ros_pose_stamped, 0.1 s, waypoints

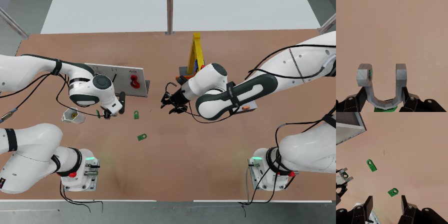R 250 34 179, -14 57 -81, -40 -78 -48, 52. L 287 390 54, -1 27 -96, -100 -5 0, 60. Camera -53 19 935, 36 1 -93, -1 -100 -1
right_pose: {position: {x: 0.2503, y: 0.0336, z: 0.1786}, orientation: {x: -0.934, y: 0.177, z: 0.129, w: 0.283}}
right_gripper: {position: 0.0522}
left_pose: {position: {x: 0.2873, y: 0.3904, z: 0.0543}, orientation: {x: -0.719, y: 0.682, z: 0.098, w: 0.095}}
left_gripper: {position: 0.0605}

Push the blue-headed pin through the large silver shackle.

right_pose: {position: {x: 0.2445, y: -0.0112, z: 0.1245}, orientation: {x: -0.937, y: 0.254, z: 0.122, w: 0.204}}
right_gripper: {position: 0.0525}
left_pose: {position: {x: 0.2877, y: 0.3909, z: 0.0542}, orientation: {x: -0.718, y: 0.682, z: 0.097, w: 0.098}}
left_gripper: {position: 0.0208}
